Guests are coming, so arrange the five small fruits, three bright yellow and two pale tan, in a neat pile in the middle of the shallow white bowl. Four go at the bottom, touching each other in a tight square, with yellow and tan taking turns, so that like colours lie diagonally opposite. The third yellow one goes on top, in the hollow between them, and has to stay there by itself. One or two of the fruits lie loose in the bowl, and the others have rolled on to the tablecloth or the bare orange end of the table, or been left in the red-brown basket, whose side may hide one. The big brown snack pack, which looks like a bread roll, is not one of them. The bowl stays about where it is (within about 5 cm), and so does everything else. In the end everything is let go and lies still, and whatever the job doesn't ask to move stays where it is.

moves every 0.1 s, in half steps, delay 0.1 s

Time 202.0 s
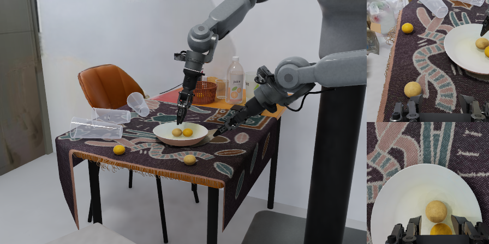C518 R495604578475595482521524595046e576487642 L523594523436569534547499588056e641527448

R516428609507526507508 L371510527492490485500
R528468639509532505507e575490577 L368514521488494486500
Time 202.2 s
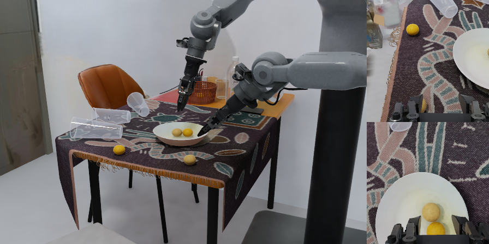C518 R496595586472595485527522594050e580482648 L510595526439573530542498591056e622534445

R530486641509534505500e576502567 L370518521488494482500e245472472
R532500641508536503500 L364516518488492484500e277464509
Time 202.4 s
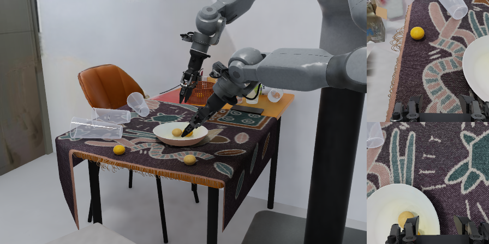C518 R499592599468595493537519591054e587480655 L498597529443578526540498592056e596533439

R534500642510534503500 L364516518488490484500
R529498643512534504500 L369518517490490485500
